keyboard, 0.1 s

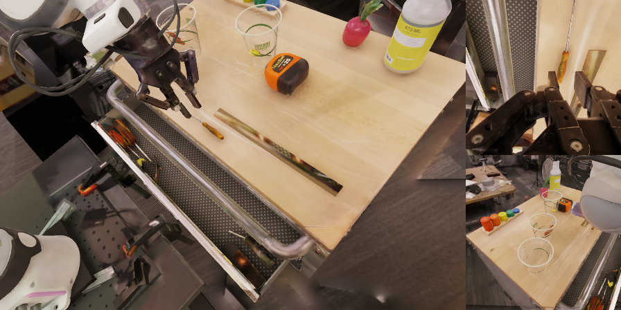R -164 388 327, 29 91 -30, 67 3 74, 24. Camera 451, -18 86 47, 98 20 0

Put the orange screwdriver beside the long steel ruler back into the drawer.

-
